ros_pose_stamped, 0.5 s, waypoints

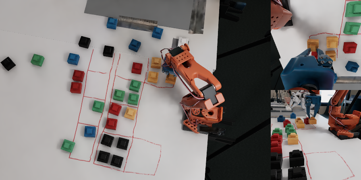R 90 -112 53, -4 2 -100, 100 -8 -5, 15. Camera 150 212 896, 4 -29 -96, -99 -15 0
pose: {position: {x: 0.0902, y: -0.1123, z: 0.0527}, orientation: {x: -0.736, y: -0.677, z: 0.010, w: 0.021}}
gripper: {position: 0.0146}

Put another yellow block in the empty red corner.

pose: {position: {x: 0.1267, y: -0.0779, z: 0.0816}, orientation: {x: -0.735, y: -0.678, z: 0.015, w: 0.006}}
gripper: {position: 0.0000}
